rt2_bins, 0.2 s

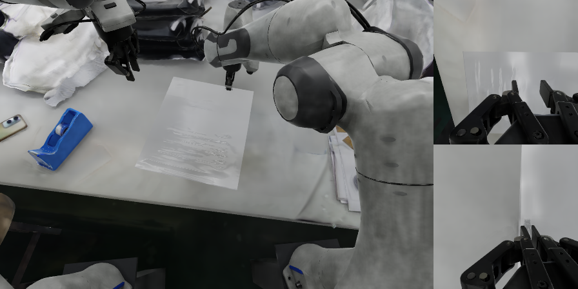R 714 -134 14, -1 0 -100, -96 27 1, 9. L 538 185 272, -1 0 -100, 96 -27 -1, 36. Camera 71 2 695, 46 -7 -88, -8 -100 4

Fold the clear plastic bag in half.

0 122 130 147 128 128 128 255 128 128 128 128 128 128 147
